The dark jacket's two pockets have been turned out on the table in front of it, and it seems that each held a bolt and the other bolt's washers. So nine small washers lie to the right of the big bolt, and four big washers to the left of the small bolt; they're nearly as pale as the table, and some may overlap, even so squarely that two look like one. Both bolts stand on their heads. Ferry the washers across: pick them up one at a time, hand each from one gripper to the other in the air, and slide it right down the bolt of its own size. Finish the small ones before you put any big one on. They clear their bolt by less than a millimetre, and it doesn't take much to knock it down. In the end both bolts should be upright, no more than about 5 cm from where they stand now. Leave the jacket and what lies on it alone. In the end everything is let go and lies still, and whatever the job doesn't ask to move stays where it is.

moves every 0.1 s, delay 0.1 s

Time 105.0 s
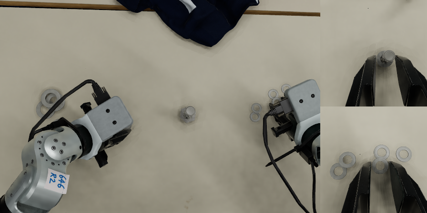C583 R553673274471575560590501543018e575633206 L483667263553580529550498414027e440636214

R501502498499500500483 L502502498
R501501498499500500483 L502501498
R500501498 L501502498
R501501499 L501501498
R500495501 L498497497
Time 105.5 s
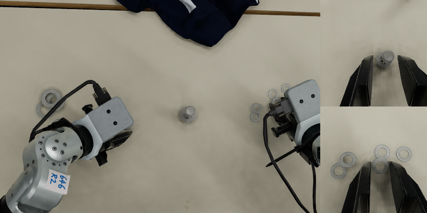C583 R553673274471575560590501543018e575633206 L484667263553580529550498413026e439635214

R499489502 L495492495
R498479502503498501490 L493486495497499497500
R495469504509495504490 L493483496495499493500
R490460505515491507490 L495481497491499486500
R485460503517488509490 L496479498489499482500
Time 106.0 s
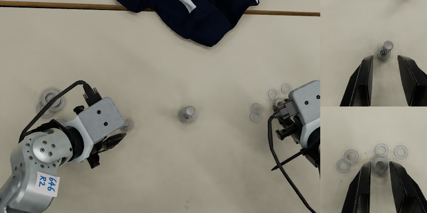C583 R553666272465571561588502548018e577631204 L480662262559576525550489414026e437634214

R481457502520487510490 L497477500488498480510
R478457502521487510490 L498476501487498479510
R476459501521487510490 L501475502487498479505
R475460501521487510490 L502476503487498479500
R474462499521487510490 L503477504487499479500
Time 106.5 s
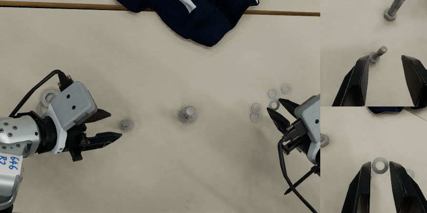C583 R545654271445552566578503563018e579631198 L480654262577561516546462420035e437632215

R472464498521487510490 L506477504487499478500
R472466498521487509490 L508478505487499478500
R471468497521487509490 L509479504487499478500
R470470496520487509490 L510480505487499479500
R468473495520487509490 L511479505487498479500
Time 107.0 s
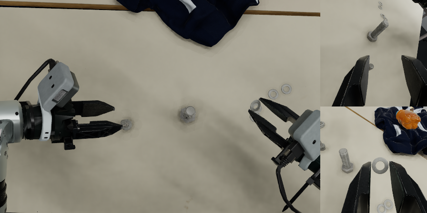C583 R533642269427525564565496576018e576635195 L482646265592537509532436430035e440630219

R466476494519487509490 L513479506487498478500
R465476495519487509490 L513480505487499478500
R466478497519487508490 L513481505487499478500e507496508
R465480497519487509490 L514481505487499479500e507496507
R464483498519487509490 L516483505487499479500
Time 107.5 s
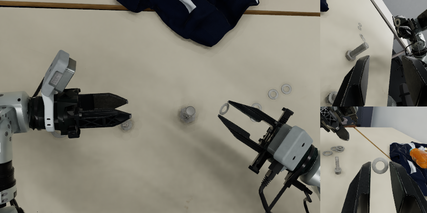C583 R519635266415499552552484584018e570641198 L488639267599509508512417445035e444630223

R463486499518486509490 L517483505488499478500
R468489501519486509490 L517484504488499478500
R473493502518487509490 L517483504488498479500
R480497502518487509490 L517483502488498479500
R485497501518487508490 L517485500488499479500
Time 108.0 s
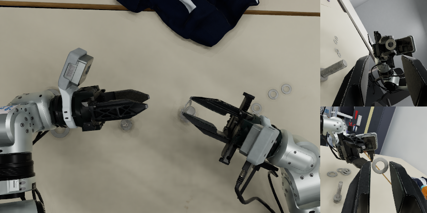C583 R506632267408474529537468587018e559645207 L496635269597478512484409462035e450633224

R491498500513491505490 L511489500492499485500
R495497499510494505490 L509491499494499489500
R496495498509495505490 L509492497495500491500
R496492499509495506490 L511491495496501490500
R498492500507497504490 L508490496498501493500
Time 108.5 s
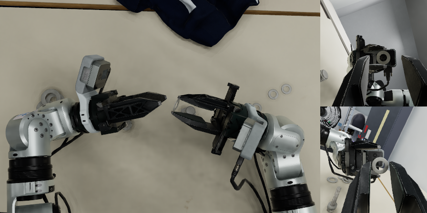C583 R504633267407467519531461587018e553645213 L500633269592466517472409470035e454637223

R498492500504498503490 L507492496500501496500
R497492499503499502490 L506492496
R497491499503499502490 L507493496
R496491499503499502490 L507493496
R497493499503499502490 L506493496
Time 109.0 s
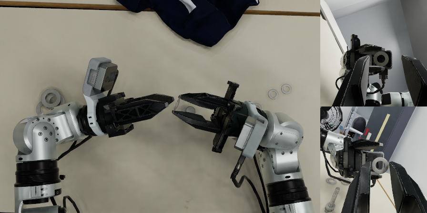C583 R504632268408465517531460586018e551645215 L503632269592464517470409470035e455639222

R498495499 L505494496
R498498499 L504494496
L504494496
L503494497
L502494497
